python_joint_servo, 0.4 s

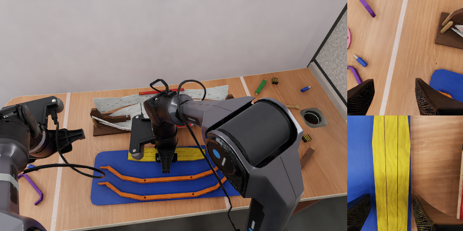R joints 29 105 -57 -1 47 -54, 267 -11 17, -1 0 -100, 99 -11 -1, 54. L joints 23 77 -47 2 47 7, 263 261 119, 31 13 -94, 24 -97 -6, 51. Camera -31 6 646, 56 -7 -83, -12 -99 0
right.servo_j([0.498, 1.828, -0.999, -0.012, 0.826, -0.935])
right.gripper.move(0.054)
left.servo_j([0.393, 1.337, -0.825, 0.032, 0.820, 0.126])
left.gripper.move(0.051)

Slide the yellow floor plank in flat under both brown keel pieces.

right.servo_j([0.498, 1.824, -0.999, -0.012, 0.829, -0.935])
right.gripper.move(0.026)
left.gripper.move(0.050)
